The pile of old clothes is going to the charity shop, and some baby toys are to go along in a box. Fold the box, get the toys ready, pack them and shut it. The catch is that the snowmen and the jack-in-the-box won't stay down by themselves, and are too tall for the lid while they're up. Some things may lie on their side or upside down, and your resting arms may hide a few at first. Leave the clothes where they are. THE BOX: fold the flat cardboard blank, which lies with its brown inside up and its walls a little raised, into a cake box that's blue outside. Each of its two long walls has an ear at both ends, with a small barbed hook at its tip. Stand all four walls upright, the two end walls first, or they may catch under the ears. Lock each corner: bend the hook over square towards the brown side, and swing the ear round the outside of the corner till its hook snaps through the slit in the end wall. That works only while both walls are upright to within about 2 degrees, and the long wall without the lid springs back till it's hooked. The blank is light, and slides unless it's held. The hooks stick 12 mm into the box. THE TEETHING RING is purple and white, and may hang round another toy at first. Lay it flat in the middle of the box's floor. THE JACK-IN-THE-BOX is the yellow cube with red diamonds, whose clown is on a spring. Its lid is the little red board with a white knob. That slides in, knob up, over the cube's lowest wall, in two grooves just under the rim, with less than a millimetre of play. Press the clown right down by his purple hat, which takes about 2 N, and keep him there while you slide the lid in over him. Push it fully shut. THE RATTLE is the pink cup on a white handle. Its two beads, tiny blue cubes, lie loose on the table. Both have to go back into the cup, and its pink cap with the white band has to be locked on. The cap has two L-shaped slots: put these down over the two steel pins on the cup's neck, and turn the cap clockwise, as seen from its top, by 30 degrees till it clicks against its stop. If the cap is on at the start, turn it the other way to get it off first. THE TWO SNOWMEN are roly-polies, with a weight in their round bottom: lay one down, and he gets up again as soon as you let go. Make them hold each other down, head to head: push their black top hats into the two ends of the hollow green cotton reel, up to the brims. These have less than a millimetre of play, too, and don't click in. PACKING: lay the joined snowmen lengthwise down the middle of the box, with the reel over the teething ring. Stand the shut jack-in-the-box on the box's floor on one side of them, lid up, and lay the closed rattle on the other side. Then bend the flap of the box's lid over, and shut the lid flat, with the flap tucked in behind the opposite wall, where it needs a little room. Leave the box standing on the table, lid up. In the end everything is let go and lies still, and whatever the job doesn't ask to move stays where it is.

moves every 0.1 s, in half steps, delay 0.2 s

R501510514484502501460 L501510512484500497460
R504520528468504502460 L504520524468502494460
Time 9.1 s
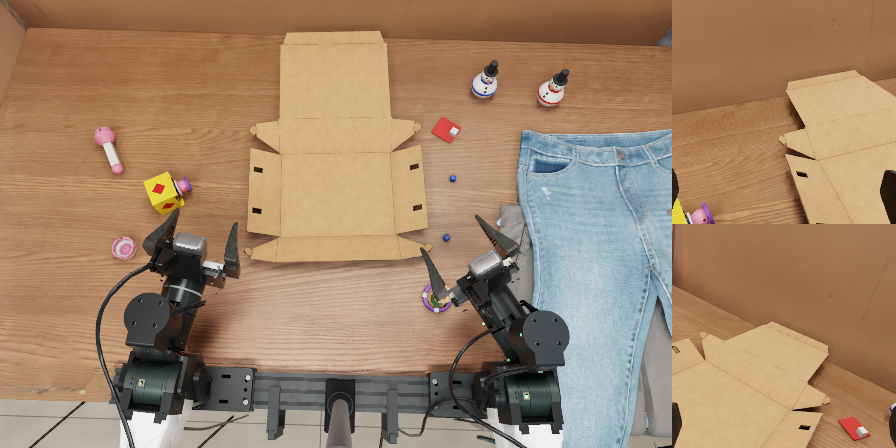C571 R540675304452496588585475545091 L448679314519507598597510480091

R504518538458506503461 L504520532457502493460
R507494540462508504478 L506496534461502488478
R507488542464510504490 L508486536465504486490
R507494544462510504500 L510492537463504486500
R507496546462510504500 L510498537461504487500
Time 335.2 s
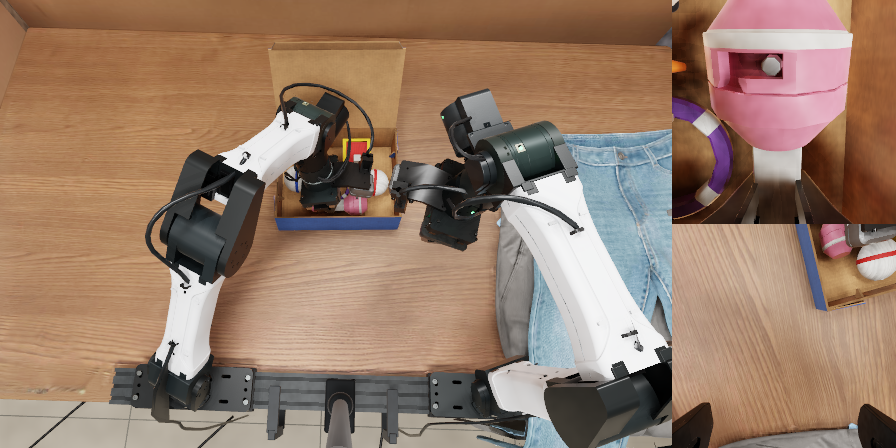C571 R532672309477597509528497596064 L495724333519596481498481402016

L493514486
L495508488
L498504494
L500502496
L500502496
L500502496
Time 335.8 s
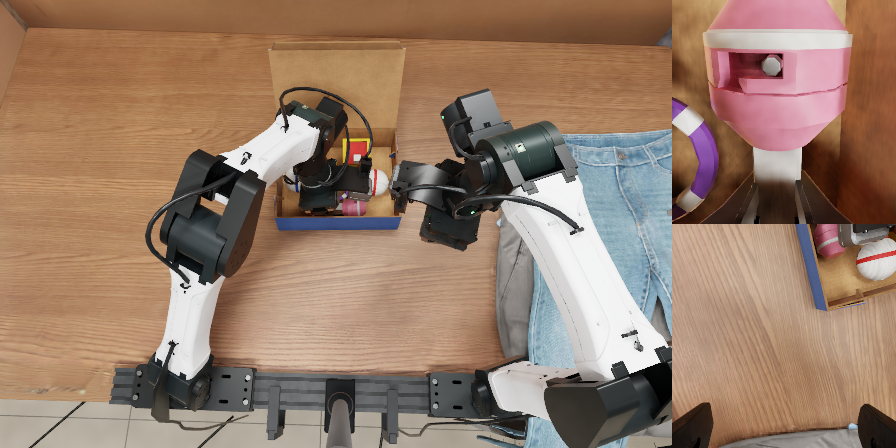C571 R532672309477597509528497596064 L495726332519596479498479402016

hold
hold
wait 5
L498502498500500502514
L498502500500500502512
L498498502500500502509
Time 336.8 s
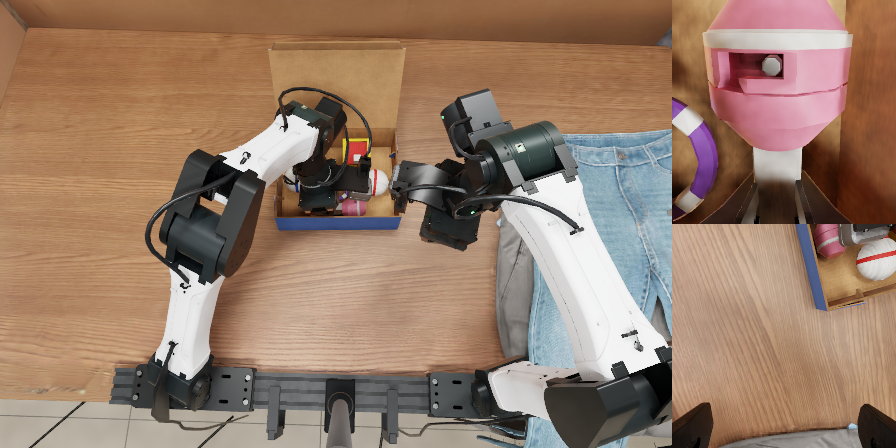C571 R532672309477597509528497596064 L495726332519596479498479402018

L499500510
L499502510
L499502510
L499502510
L499502510
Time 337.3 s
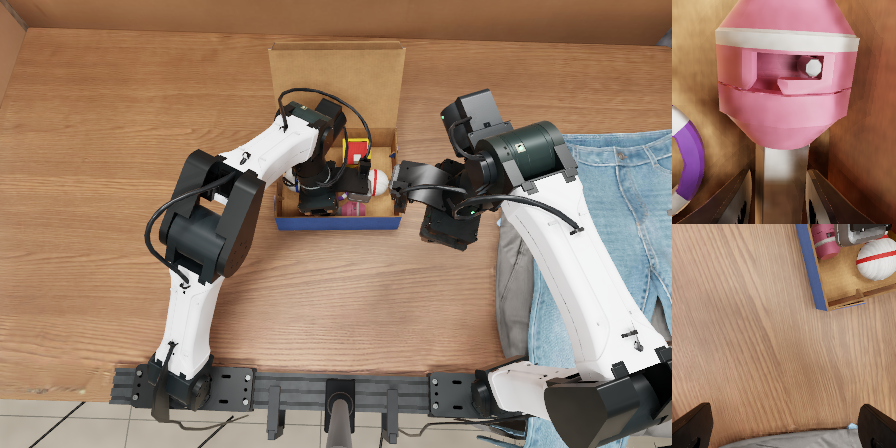C571 R532672309477597509528497596064 L495726331520595477498477403026

L499502510
L499500510
L501500508
L501500508
L501500508
L501500508
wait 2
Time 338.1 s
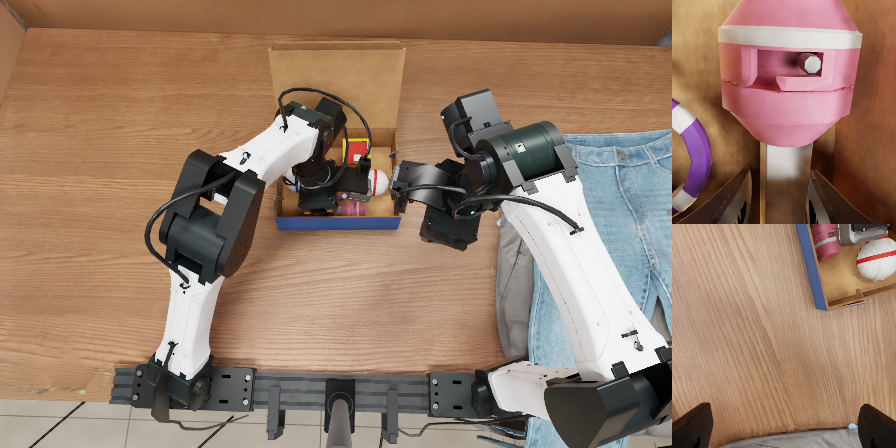C571 R532672309477597509528497596064 L494726332518596479498479402026

L504500498
L504500496
L504500496
L502500496
L502500496
L502500496
L504500496
L504500496
R521500521503502510460 L502482498
R543500541503506520460 L500462500
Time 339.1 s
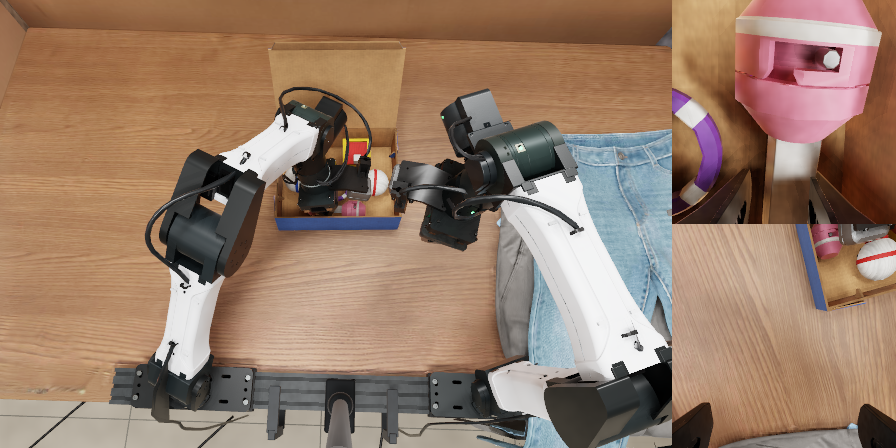C571 R532672309477597509528497596064 L494726332518596480498480402026

R556502558504506528460 L500446504
R531500538503496522476 L505450510504500494500
R519494547510492527492 L505440514506500494500
R520486561514494533500 L501426512506500494500
R526486568514498533500 L503420516509500491500
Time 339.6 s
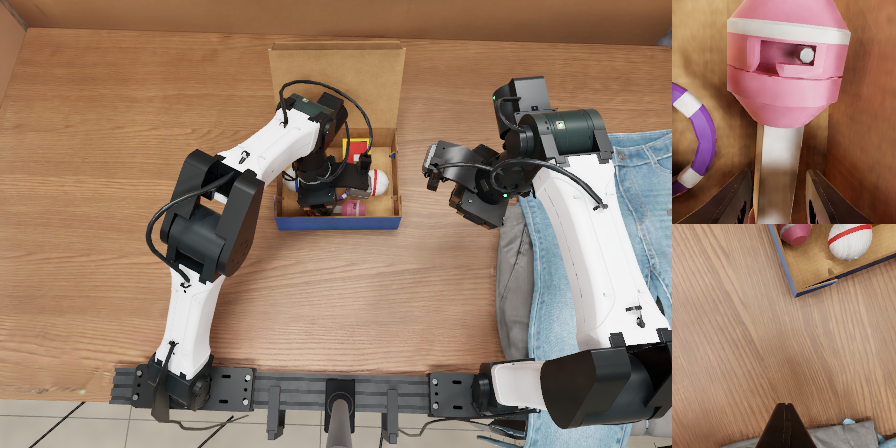C571 R542674316467594510535502594000 L493722331516596476499476403026

R519482579516496537500 L501412518509500491500
R512476587521496541500 L499400516511500491500
R507474580520496537500 L501402520513500489500
R501474576520496537500 L500394532523500486516
R497470580522496537500 L497384544531500484516
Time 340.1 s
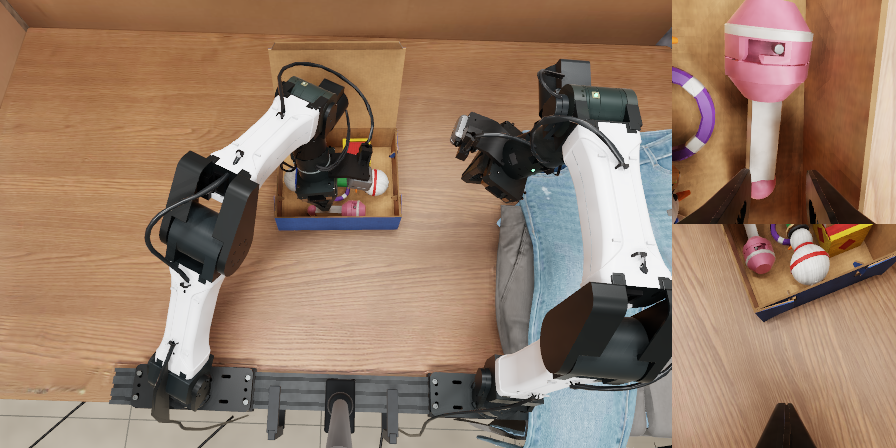C571 R549677330449585514538508592000 L493713332514595474500473404026

R497472584522498537500 L495374550535502484508
R496474586520498537500 L490370555539502483500
R492474587521498539500 L488372555543504485500
R491472585522498537500 L485380551541504487500
R490472587523498539500 L483380553543504489500
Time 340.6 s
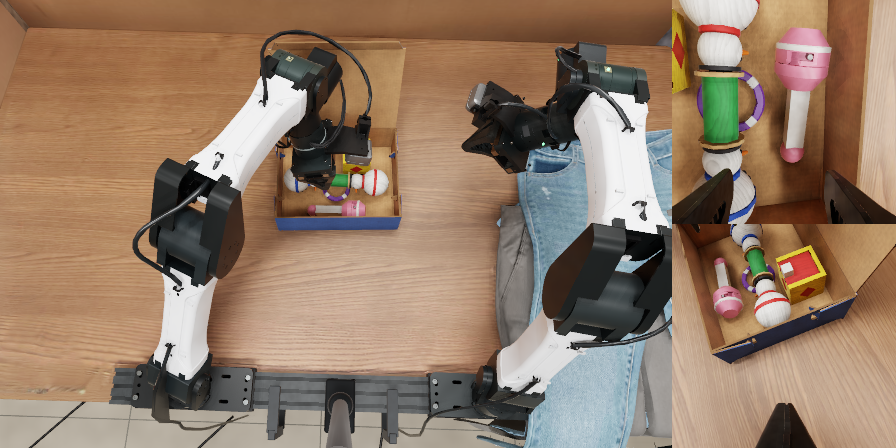C571 R550677343434573519537510592000 L493701340521597486499486401042

R488470593523496541500 L482378555545502489500
R489470585522496537500 L479386547541502489500
R483472583522496537500 L479386547543502489500
R480470586522496537500 L479384551545504489500
R475470584520496537500 L481386549545504489500
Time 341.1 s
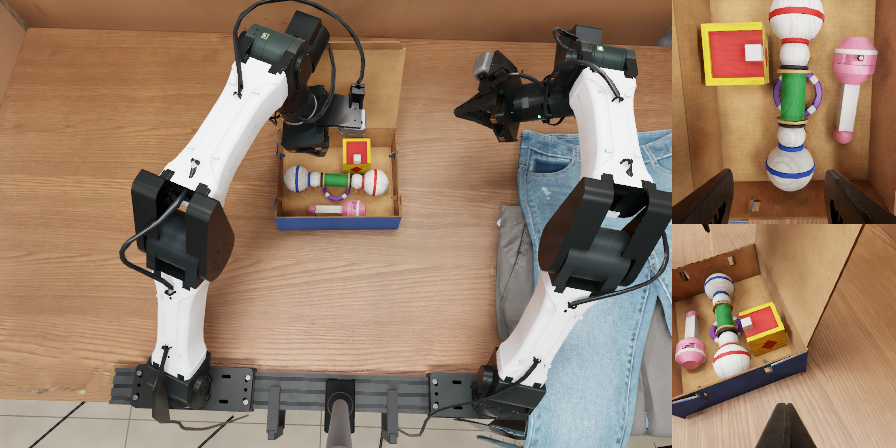C571 R548678361419554524534509594000 L492687351527596506498507400042

R463474581516494537500 L479386547545502489500
R453472577516492535500 L479386545545502489500
R441470574514490535500 L479384543543502489500
R432472567510490533500 L479386543543502489500
R433474554506492532500 L479392539543502489500
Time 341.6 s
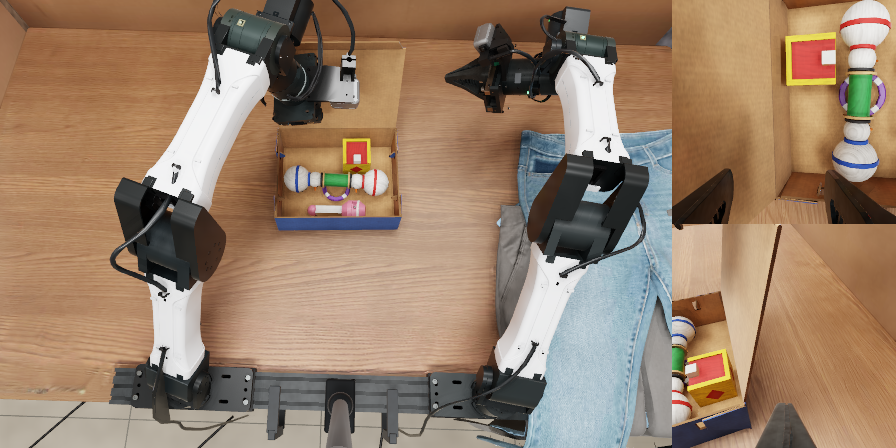C571 R545678377411536529531502595000 L491677361532592523498525403042

R441476542500492528500 L480402529540502491500
R450482527492492525500 L481408517534502492500
R463496516485494519500 L482420505526502494500
R476498508487496513500 L482428505524502494500
R486492501491496509500 L485432509526502494500
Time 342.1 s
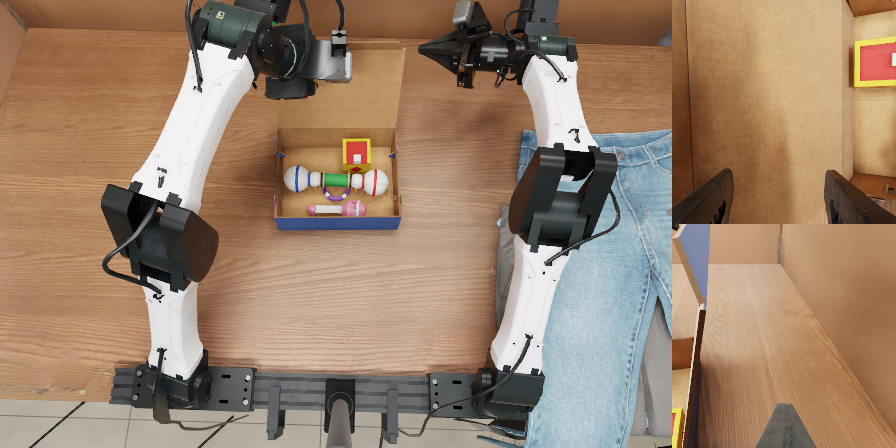C571 R534676389406520528528495596000 L489668370537584539499543410042

R490488499496496506500 L485432509526502492500
R490490499498496504500 L482436501522502495500
R490490501 L484438497520502495500
R490490501 L484438499520502495500
R492490501 L484436501522500493500
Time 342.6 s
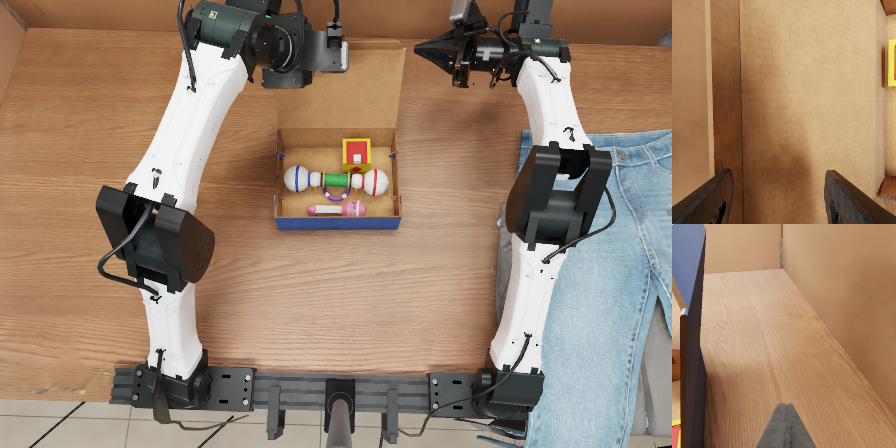C571 R533677390405519527527502596000 L489665375539579547499551414042

R492492501 L484436499522500493500
R496494500 L484440493516500495500
L483442487514500495500
L485442487512500495500
L485444485512500497500
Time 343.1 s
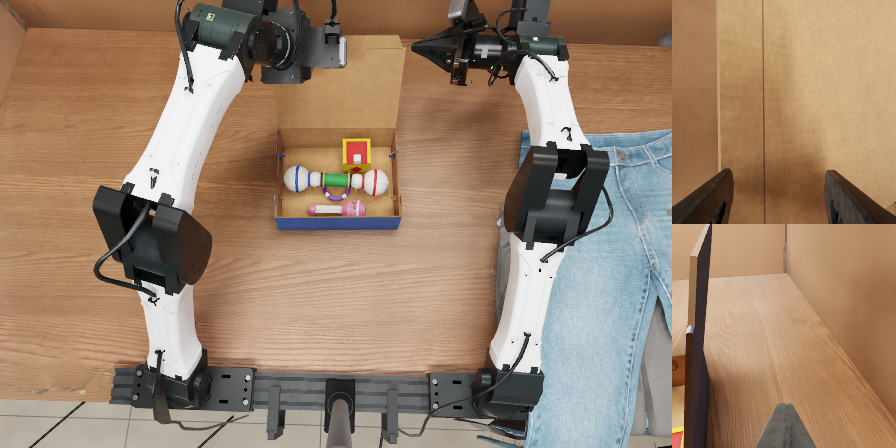C571 R532675390405517525526501597000 L488664378540576550500555417042

L485442487512500497500
L485442487512500497500
L487446487512500497500
L493460488510502497500
L499482490
L502504498
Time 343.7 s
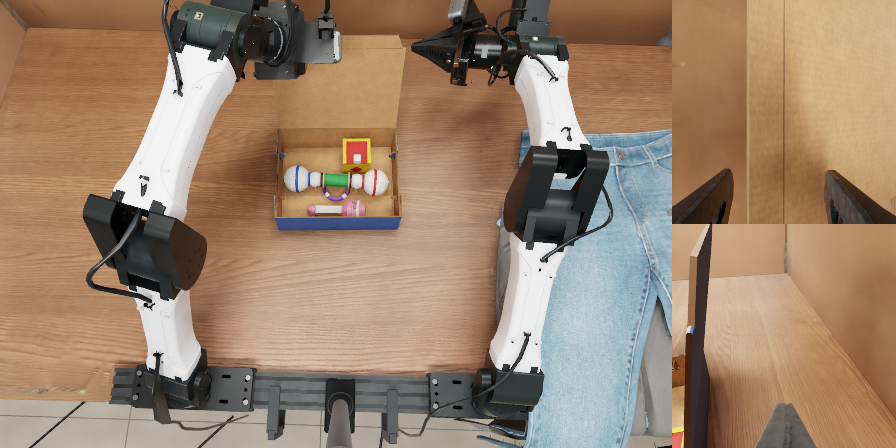C571 R532675390405517525526501597000 L486657376541573555501560420042

L502518502
L502516504
L502514504
L502510504
L500510504
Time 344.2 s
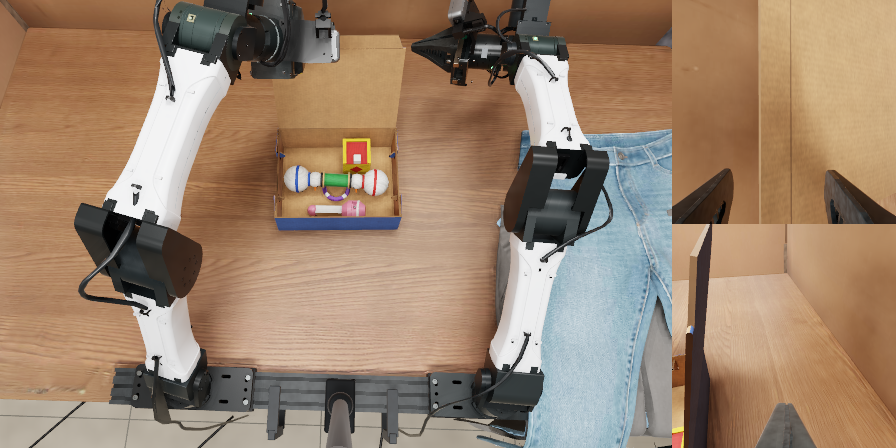C571 R532675390405517525526501597000 L486656375542572555500561420042

L500510504
L500510502
L500510502
L500510502
L500508502
L500508502
L500508502
L500506502
hold
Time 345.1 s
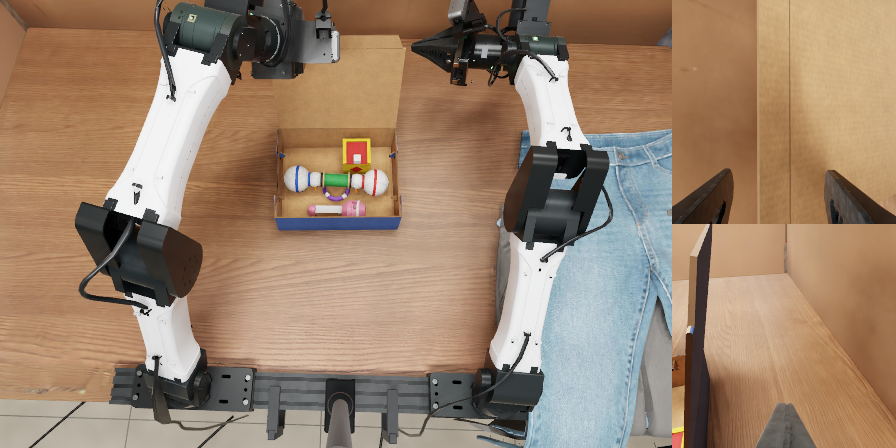C571 R532675390405517525526501597000 L486656376542572555500560420042

hold
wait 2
L509510515
L520524531
L527532540
L531524540
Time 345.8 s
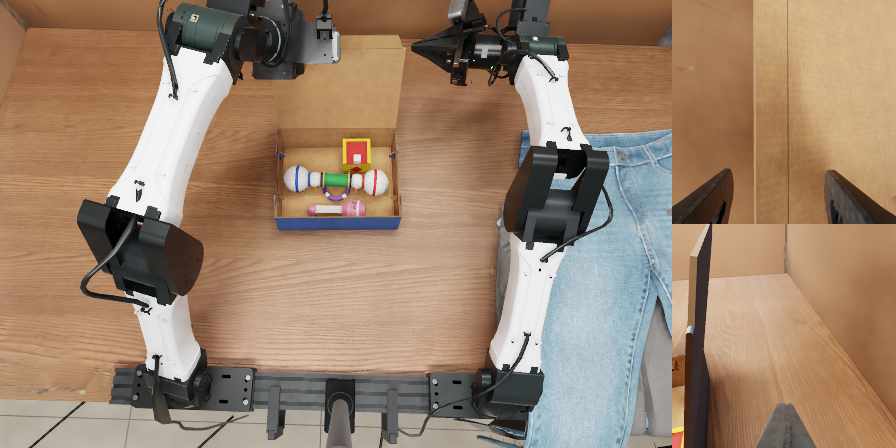C571 R532675390405517525526501597000 L487660378541573554500559419042

L530506534508498497500
L528496530510498497500
L523486517508498497500
L518482507
L514478505
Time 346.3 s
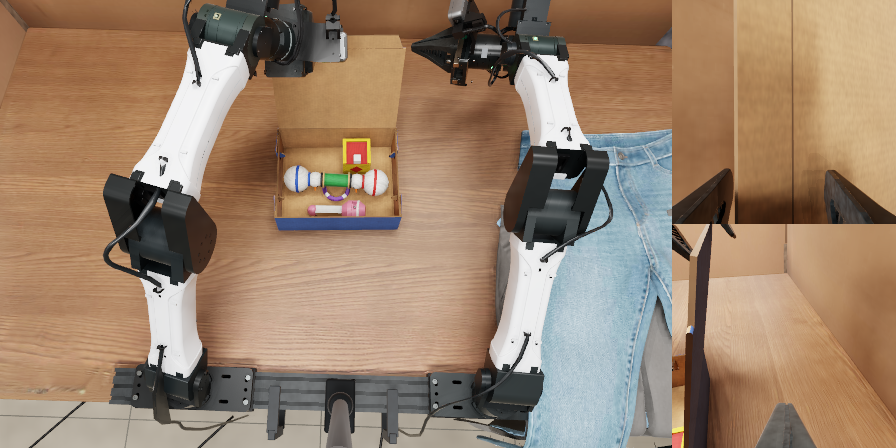C571 R532675390405517525526501597000 L490668385541574553500558419042

L514478505
L514478505506498500500
L514478503506498500500
L512480501506498500495
L506486502504498500495
L500490500502498500492
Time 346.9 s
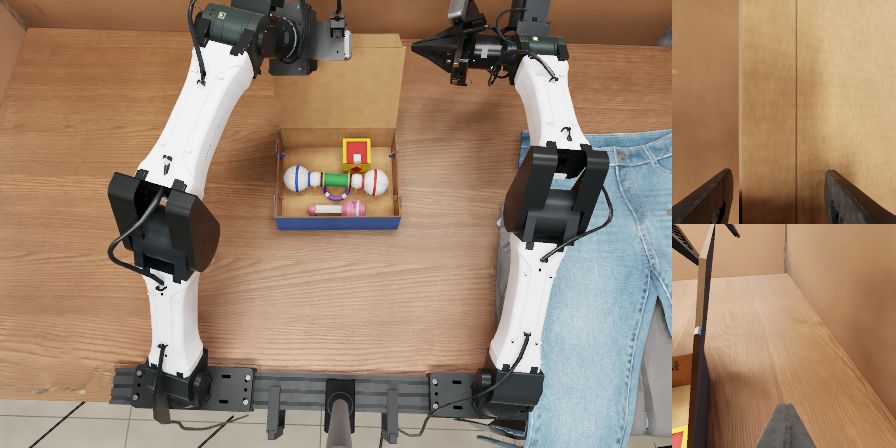C571 R532675390405517525526501597000 L492667385542573555501560420040

L496490500502500500492
L496492500500500500492
L498494500500500500492
L498498500500500500492
L498508498498500502492
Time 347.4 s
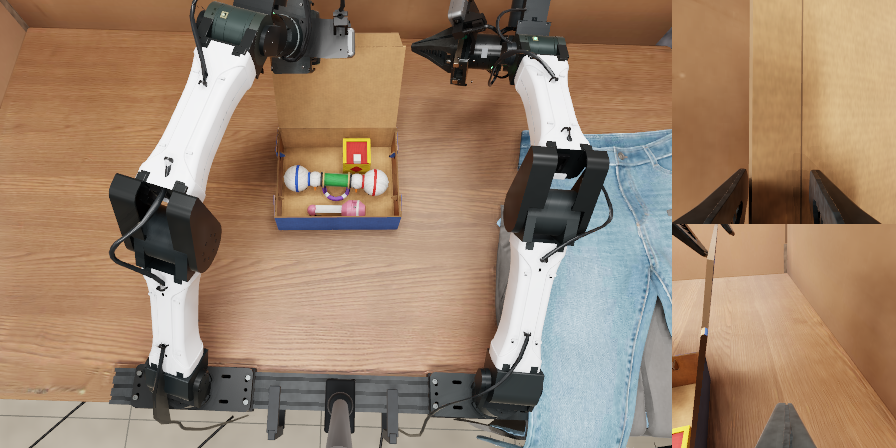C571 R532675390405517525526501597000 L492665385542572556501561421026

L498508498498500502492
L496508500498500502492
L498508500498500502494
L498510498
L498510498
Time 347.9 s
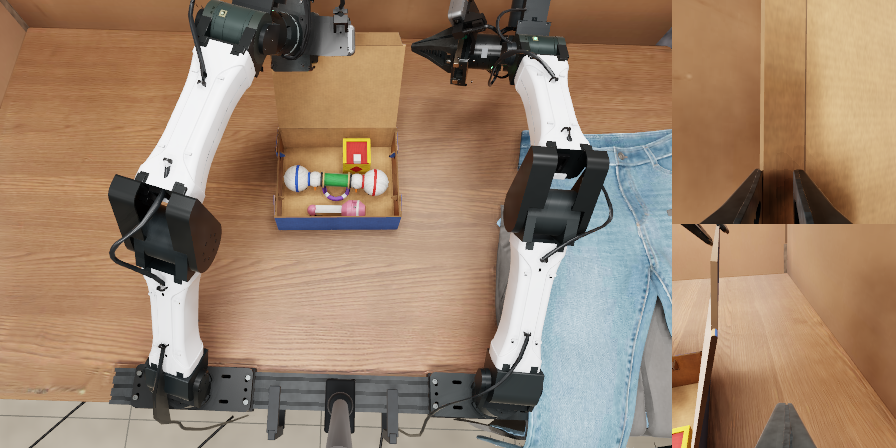C571 R532675390405517525526501597000 L492665385542572556501561421015

L498510498
L498510498
L498510498498500500495
L498508498498500500506
L500510498498500500506
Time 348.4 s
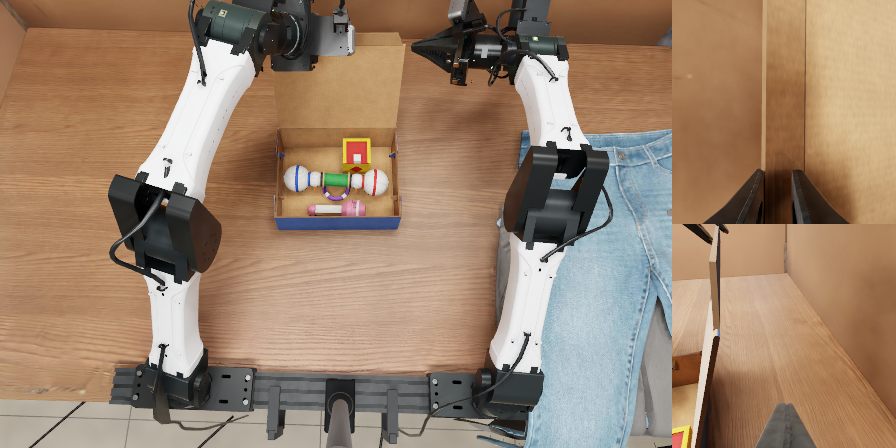C571 R532675390405517525526501597000 L492664385541572556501561421012

L500508498
L500508498
L500508496498500500506
L499508492514500501500
L499506486530500500506
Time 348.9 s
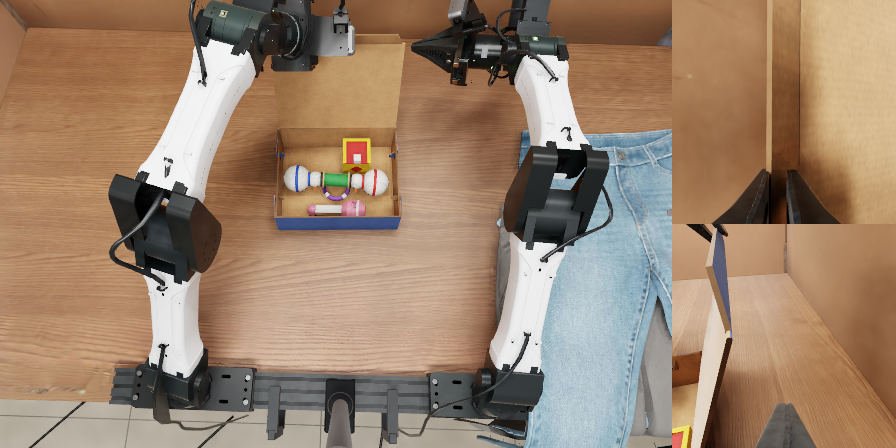C571 R532675390405517525526501597000 L492665386541572556501562421009

L496498476540500501506
L498484468544500503500
L500500500500500500500
L500500500500500500506
L505496510
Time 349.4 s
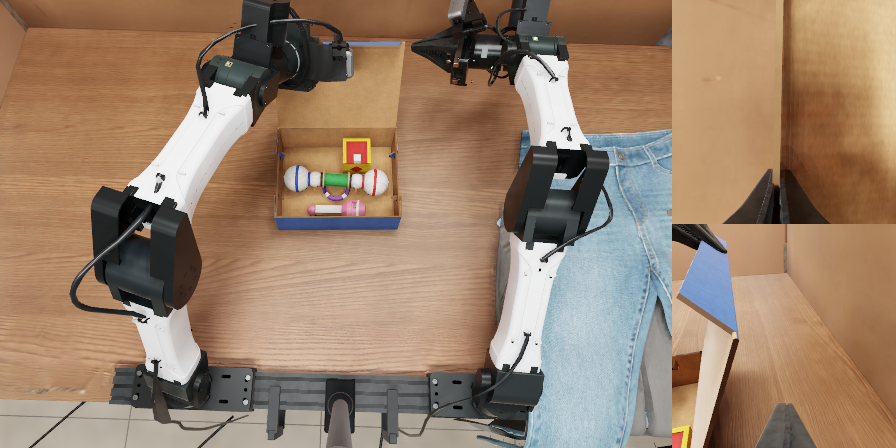C571 R532675390405518525526501597000 L492668384542558570502577436004

L506504502506502496506
L504500496
L504500494
L504498494
L503500492512502497500
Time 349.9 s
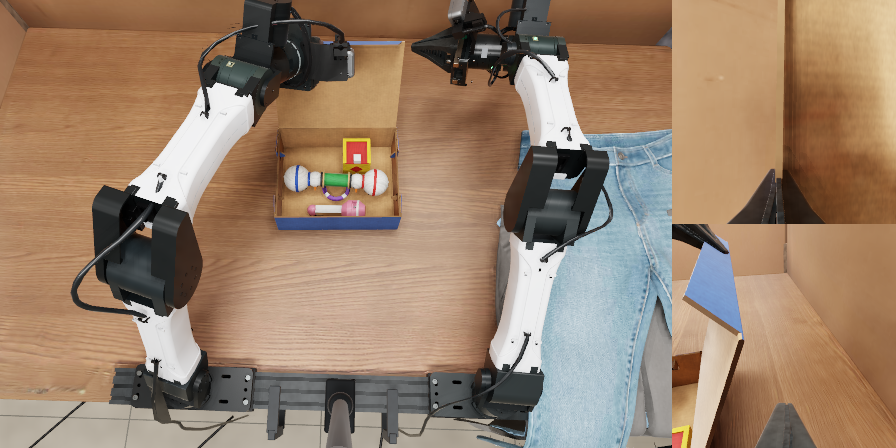C571 R532675390405518525526501597000 L492668386542556572502578438003

L503500492526502498500
L501502490532500500500
L499500490534498502500
L499502488534498502500
L499502488534498502500
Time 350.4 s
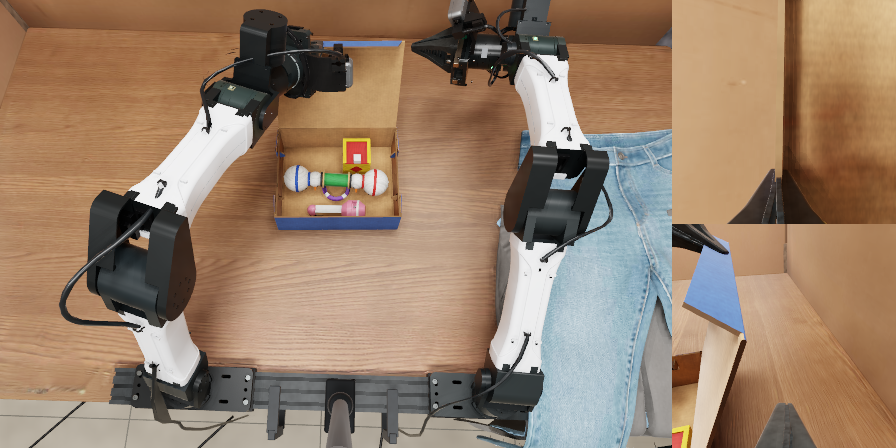C571 R532675390405518525526501597000 L492668386543540581502589455002

L499502488534496502500
L499502490534496502500
L499504492534496502500
L500506494534496502500
L500508500534496504500
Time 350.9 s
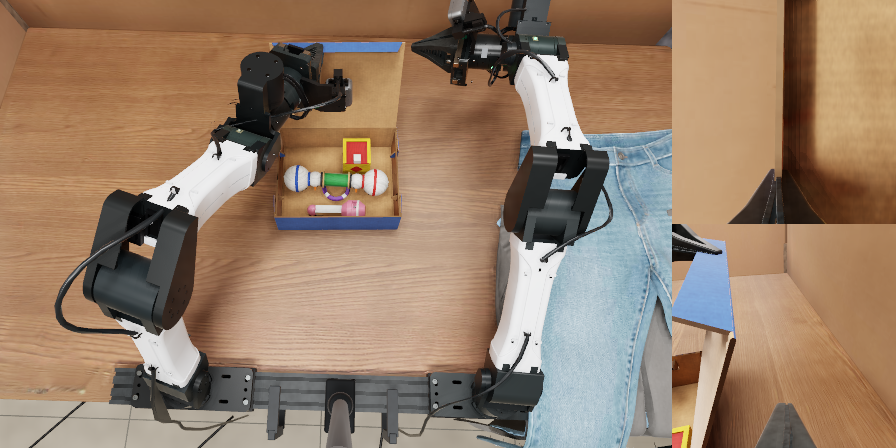C571 R532675390405518525526501597000 L492668385544517588502598480002

L502510504536496504500
L502510506536498504500
L502510506538498504500
L502510506524498504500
L501510508510498505500
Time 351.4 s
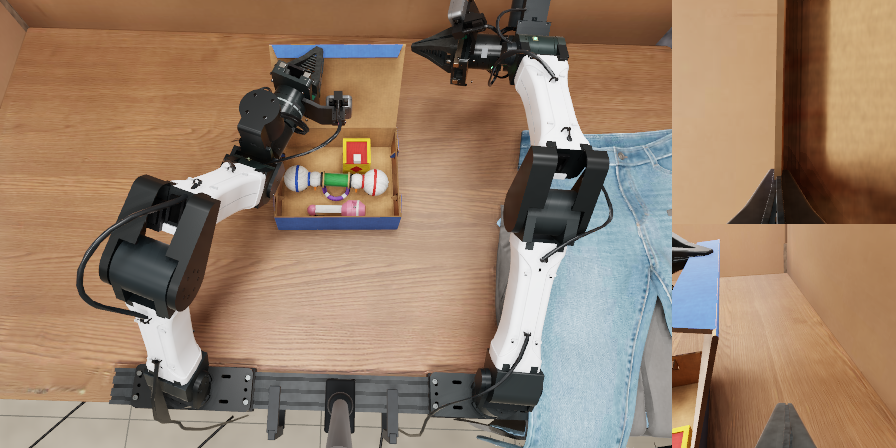C571 R532675390405518525526501597000 L492668383543491590503600508003

L501508508502498504500
L501508508
L503508508
L503508508
L501506508
L501506508
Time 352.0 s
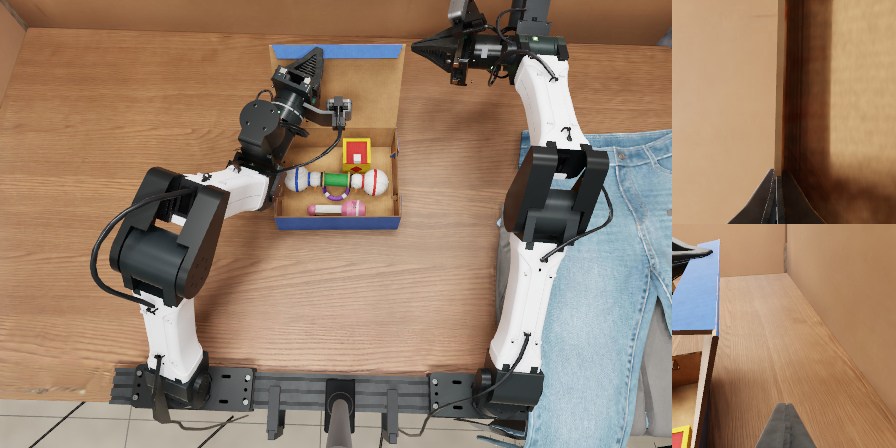C571 R532675390405518525526501597000 L492668383543485589503599515003

L501506508
L502506506
L502504504
L500504502
L500504502
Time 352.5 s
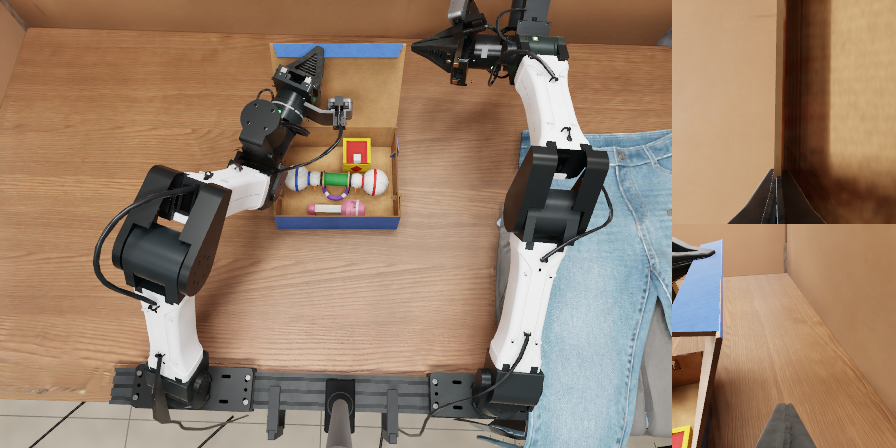C571 R532675390405518525526501597000 L492668384543484589503599516003

L500504500
hold
hold
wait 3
L502500498500500502533
L502498494500500500533
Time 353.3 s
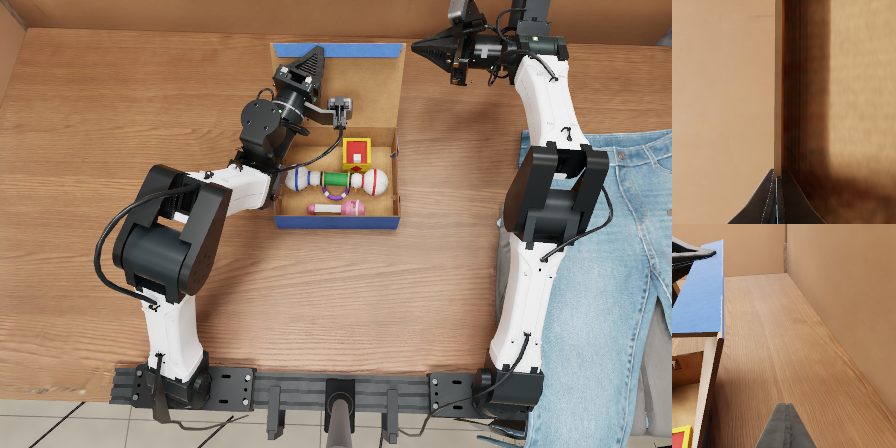C571 R532675390405518525526501597000 L492668384543484589502599517003

L502488494502500496517
L501470490503500490500
L501468490503500488500
L501468492503500488500
L490472475503500488500
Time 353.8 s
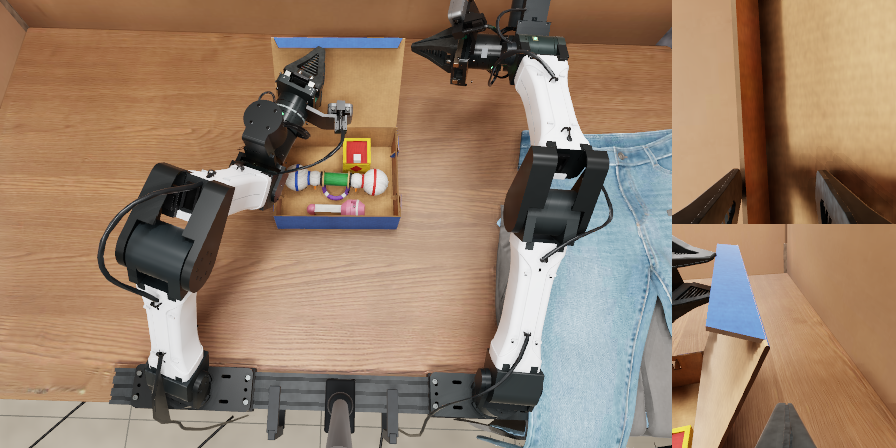C571 R532675390405518525526501597000 L493672384543489589496599515035

L483476457503502488500
L474478446503502488500
L472454442509502485500
L483418431511500485495
L497402418505498486495
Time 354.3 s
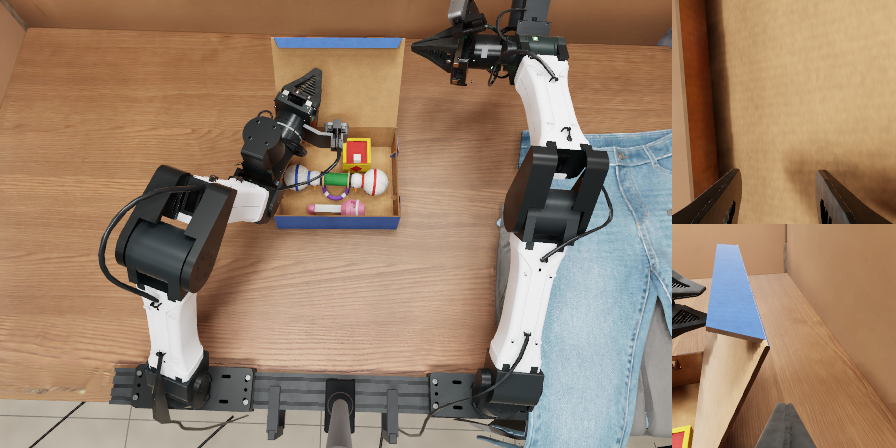C571 R532675390405518525526501597000 L490682378543496590493599508035

L506400409501496486492
L508404433507496486492
L502420438503494486492
L500442432495492488492
L506442413493492486492
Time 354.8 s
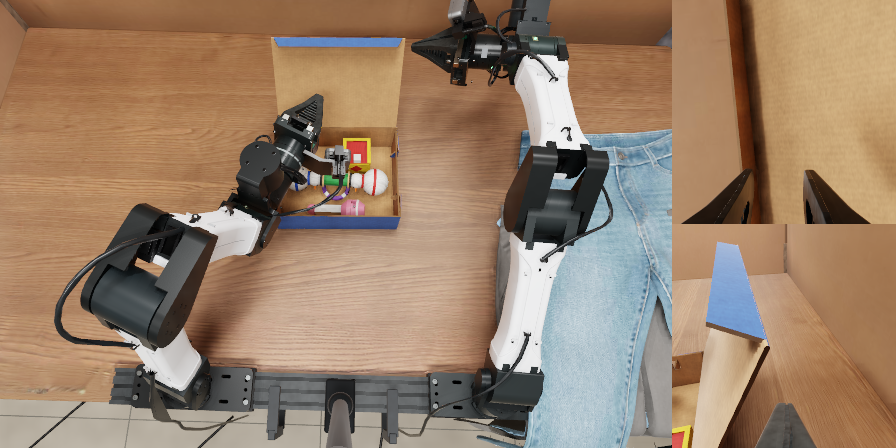C571 R532675390405518525526501597000 L491677363543503590490599501022

L504428440503492482492
L500438444501488482494
L500462438493486486495
L507474421487488487495
L501454448497488482495
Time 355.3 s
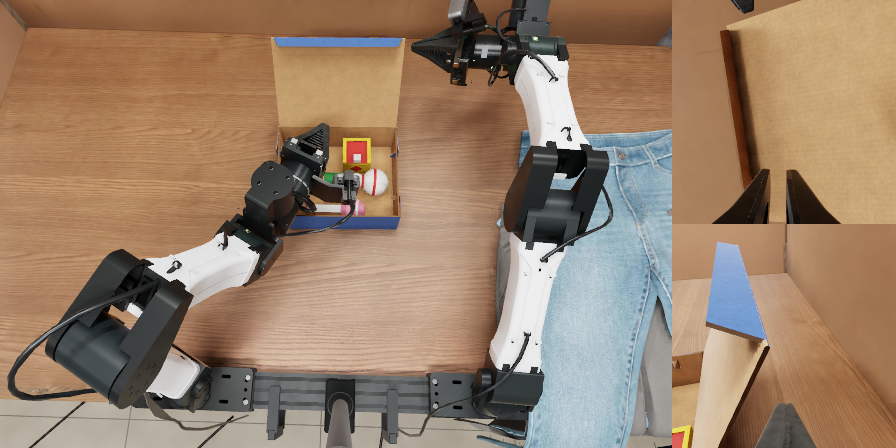C571 R532675390405518525526501597000 L495680348540518590483598488007

R493508509500510500500 L501460456497486480500
R485516517500518500500 L503478452491484483500
R479524511484526503500 L512494437485484485500
R478502501478522503500 L505474458493486478500
R474480496482516503500 L504476464492482476500
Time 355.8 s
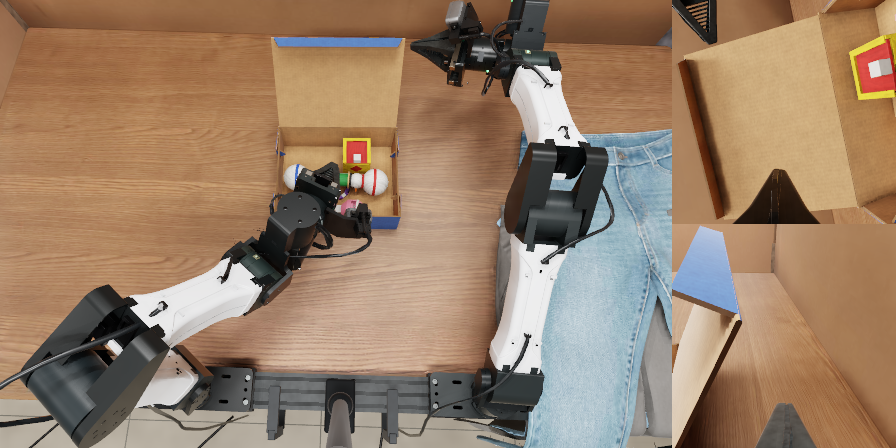C571 R531681394407516532532493595000 L499687335536534587477594474000

R472468496490510503500 L507488459489482479500
R466468494496506500500 L517498447485482481500
R471472492 L514478469492484476500
R471474492 L519478479494482474500
R469472492 L525490478490480475500
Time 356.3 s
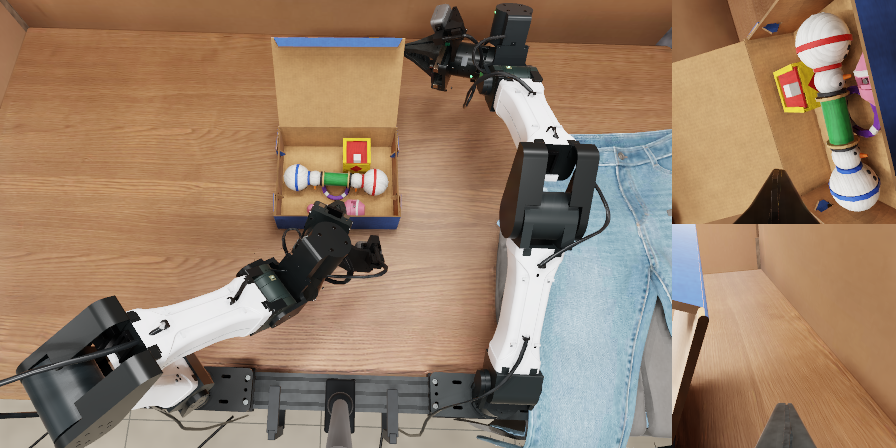C571 R526683394408518536537502593000 L500696323529548583472587459000

R465472492 L534506470485482479500
R471472490 L531490484490482475500
R481470489 L534494496492482472500
R493468490 L540506499490482473500
R497468492 L542526493485482479500
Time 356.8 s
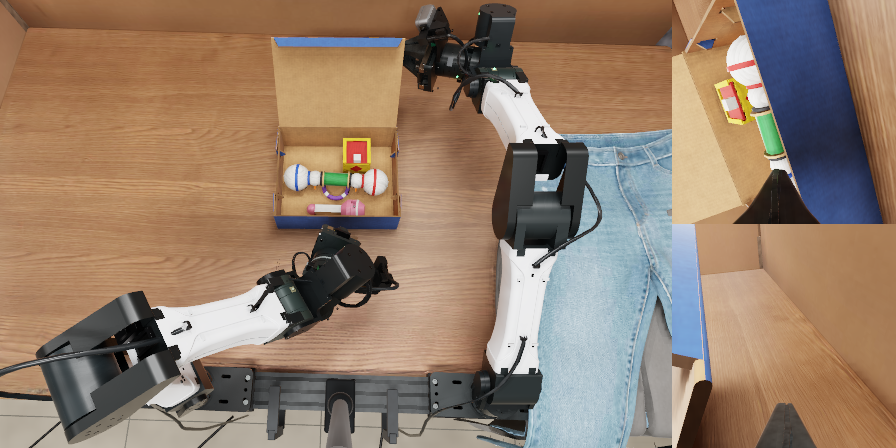C571 R521683394408518536537503593000 L502706316522559578472580447000

R497466492 L536508498490486477500
R497466490 L541508507492486474500
R497470492 L547516515490486475500
R498482496 L551538517486488477500
R496494496 L545516515492490474500
